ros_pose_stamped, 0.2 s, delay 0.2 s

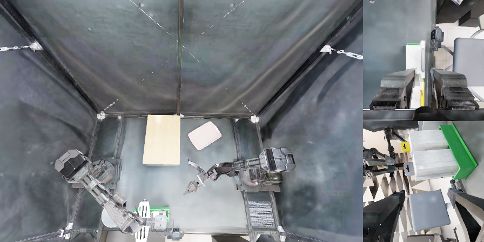R -120 -46 177, -53 83 -19, 9 -17 -98, 61. L -248 117 239, -8 -28 -96, -99 -4 10, 23. Camera -164 1 1135, 44 -2 -90, 1 -100 3
right_pose: {position: {x: -0.1195, y: -0.0456, z: 0.1767}, orientation: {x: -0.741, y: -0.212, z: 0.183, w: 0.610}}
right_gripper: {position: 0.0606}
left_pose: {position: {x: -0.2479, y: 0.1167, z: 0.2392}, orientation: {x: 0.717, y: -0.681, z: 0.067, w: 0.133}}
left_gripper: {position: 0.0230}

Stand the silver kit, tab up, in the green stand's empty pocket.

right_pose: {position: {x: -0.1196, y: -0.0457, z: 0.1766}, orientation: {x: -0.742, y: -0.212, z: 0.183, w: 0.609}}
right_gripper: {position: 0.0615}
left_pose: {position: {x: -0.2505, y: 0.1337, z: 0.2550}, orientation: {x: 0.718, y: -0.680, z: 0.067, w: 0.135}}
left_gripper: {position: 0.0238}
